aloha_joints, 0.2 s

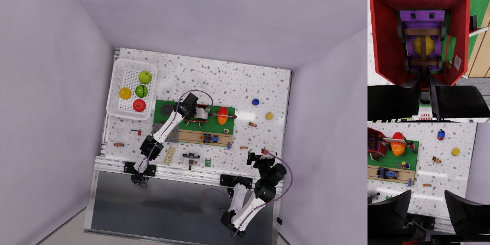R joints -27 48 62 -61 -27 -25, 207 -336 238, 74 12 -66, 16 -99 0, 78. L joints -30 129 109 -59 16 57, 392 53 48, 2 -32 -95, -100 -2 -1, 14. Camera 274 52 1429, 4 1 -100, 13 -99 -1
[-0.528, 2.253, 1.900, -1.032, 0.278, 0.998, 0.16, -0.475, 0.835, 1.083, -1.073, -0.471, -0.441, 0.90]

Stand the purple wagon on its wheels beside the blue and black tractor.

[-0.527, 2.247, 1.929, -1.067, 0.278, 1.000, 0.04, -0.475, 0.835, 1.083, -1.073, -0.471, -0.441, 0.90]
